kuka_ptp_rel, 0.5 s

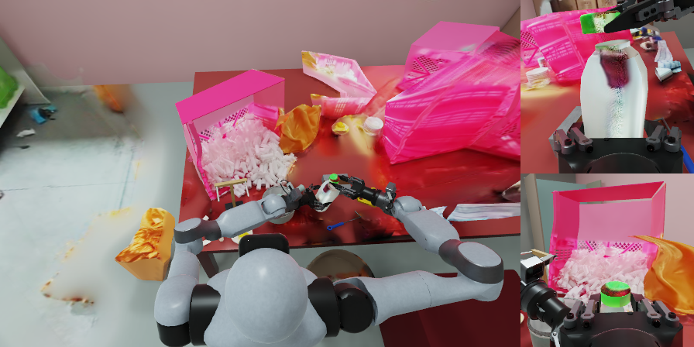R joints -124 -9 59 86 88 26 -49, 520 -336 248, 63 75 -20, 77 -64 0, 42. L joints 8 -83 52 -71 -44 10 5, 522 -332 120, 32 -88 -34, -95 -30 -11, 81. Camera -115 19 1256, 56 -4 -83, -6 -100 0

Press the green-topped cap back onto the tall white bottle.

R: PTP_REL {A1 -7.52, A2 -4.56, A3 -0.62, A4 -3.43, A5 4.18, A6 8.02, A7 -0.09}
R: GRIP(0.0)
L: PTP_REL {A1 -0.02, A2 0.03, A3 0.01, A4 0.02, A5 -0.06, A6 -0.01, A7 -0.07}
L: GRIP(40.1)
